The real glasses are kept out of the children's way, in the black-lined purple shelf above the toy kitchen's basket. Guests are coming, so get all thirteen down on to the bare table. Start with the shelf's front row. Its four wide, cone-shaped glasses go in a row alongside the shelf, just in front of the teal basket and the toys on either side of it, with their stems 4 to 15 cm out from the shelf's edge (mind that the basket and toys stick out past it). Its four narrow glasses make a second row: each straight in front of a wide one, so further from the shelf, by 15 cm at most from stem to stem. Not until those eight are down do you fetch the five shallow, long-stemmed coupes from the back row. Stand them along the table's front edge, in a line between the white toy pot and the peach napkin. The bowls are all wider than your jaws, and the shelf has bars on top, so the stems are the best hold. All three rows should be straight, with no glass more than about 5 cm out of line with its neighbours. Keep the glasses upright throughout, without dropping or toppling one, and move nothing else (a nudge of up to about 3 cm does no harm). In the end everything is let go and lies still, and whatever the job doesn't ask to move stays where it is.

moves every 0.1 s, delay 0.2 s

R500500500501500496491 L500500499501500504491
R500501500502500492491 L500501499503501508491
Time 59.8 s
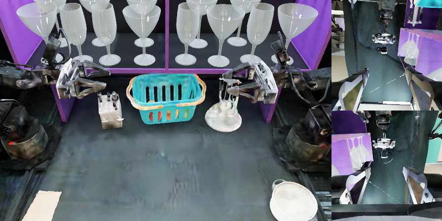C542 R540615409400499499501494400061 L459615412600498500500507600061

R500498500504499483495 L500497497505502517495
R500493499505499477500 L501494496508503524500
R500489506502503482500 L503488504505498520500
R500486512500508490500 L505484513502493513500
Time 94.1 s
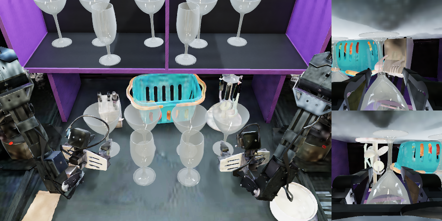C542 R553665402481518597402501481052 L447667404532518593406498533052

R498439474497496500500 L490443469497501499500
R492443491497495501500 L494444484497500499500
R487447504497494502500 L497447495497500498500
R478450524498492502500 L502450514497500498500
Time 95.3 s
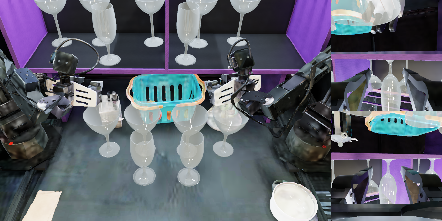C542 R533622430455526586411499454052 L446622428529526592405499530052

R476494540501495500500 L512491536
R480496529501496500500 L511494526
R482495523501497500500 L511495520
R486495513 L510497510
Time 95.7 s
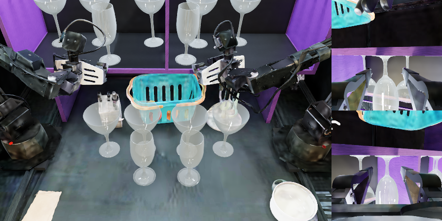C542 R526621444451526583414499449052 L448620442528526592404500529052

R489496505 L508498503
R491496502 L507498499
R491497501 L507498498
R491497501 L507498498
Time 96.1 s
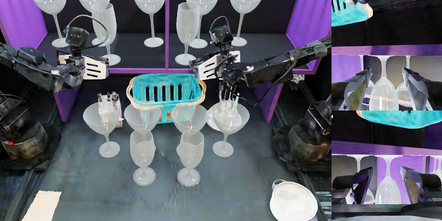C542 R525620447450527582415499448052 L449619445529526592405500530052

R491497501 L507498498
R494497500 L506498498
R497498501 L504498498
L503498498
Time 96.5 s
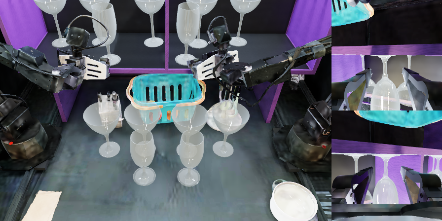C542 R523620447449526582415500447052 L450619445530525592405500531052

L502498499
L502498499
hold
hold
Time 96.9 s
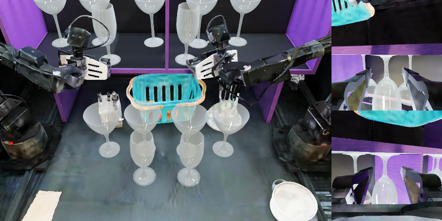C542 R523619447449526582415500447052 L450619445530525592405500531052

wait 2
R496501509 L503500510
R492501518 L505500520
R489500528 L506501530
R487500532 L506500535
